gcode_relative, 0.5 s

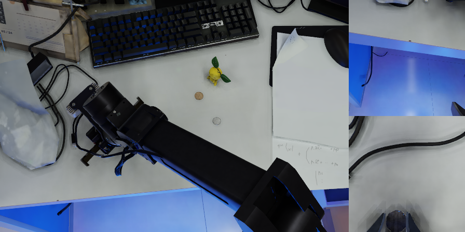R 455 99 13, 41 38 -83, 66 -75 -2, 18. L 216 232 32, 80 -16 -58, -5 -98 21, 88. Camera 148 -1 736, 40 -7 -91, -16 -99 1

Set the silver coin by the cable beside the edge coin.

T1 G91 G1 X-16.0 Y-4.4 Z23.3 A-0.1 B0.3 C0.8 S0.0
